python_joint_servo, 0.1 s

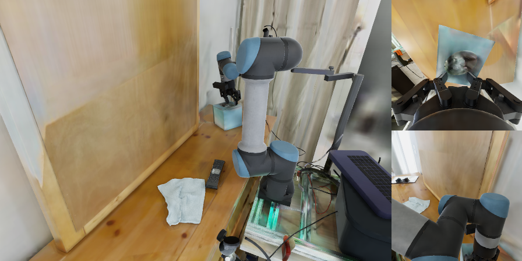R joints -238 -83 105 -116 -104 -126, 344 -409 143, -17 -19 -97, 92 -39 -8, 55. Camera -2 915 704, 35 -80 -49, -92 -40 0
arm.servo_j([-4.154, -1.454, 1.838, -2.025, -1.812, -2.204])
arm.gripper.move(0.055)

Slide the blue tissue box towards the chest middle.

arm.servo_j([-4.126, -1.490, 1.865, -1.997, -1.762, -2.304])
